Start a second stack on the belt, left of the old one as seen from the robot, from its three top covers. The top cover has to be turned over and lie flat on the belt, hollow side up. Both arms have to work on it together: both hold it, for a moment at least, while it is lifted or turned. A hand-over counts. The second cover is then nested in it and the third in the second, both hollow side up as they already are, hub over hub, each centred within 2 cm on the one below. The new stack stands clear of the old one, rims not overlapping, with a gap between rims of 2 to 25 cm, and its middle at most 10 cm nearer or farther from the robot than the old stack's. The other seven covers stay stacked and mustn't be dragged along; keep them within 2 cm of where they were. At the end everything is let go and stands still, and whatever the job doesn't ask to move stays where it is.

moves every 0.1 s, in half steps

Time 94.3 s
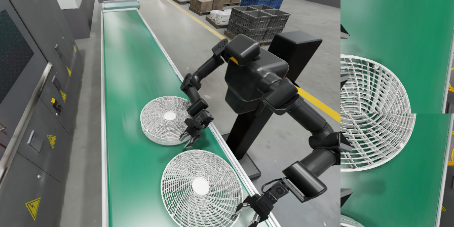C546 R520706382441572463448501585050e543667487 L579706285440572464448499585050e679650349

hold
hold
hold
hold
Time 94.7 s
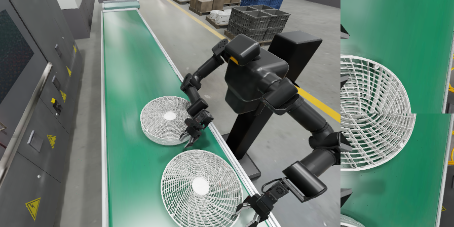C546 R520706382441572464448500585050e543667488 L579706285440572464448500585050e679650349

hold
hold
hold
hold
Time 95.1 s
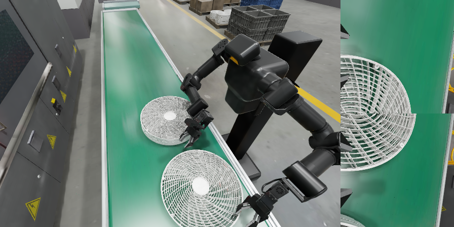C546 R520706382441572464448500585050e543667488 L579706285440572464448500585050e679650349

hold
hold
hold
hold
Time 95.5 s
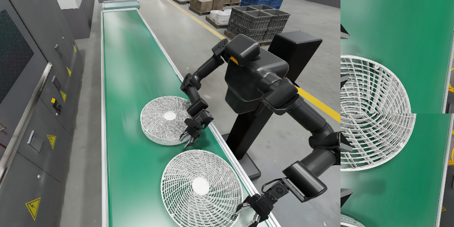C546 R520706382441572464448500585050e543667488 L579706285440572464448500585050e679650349

done
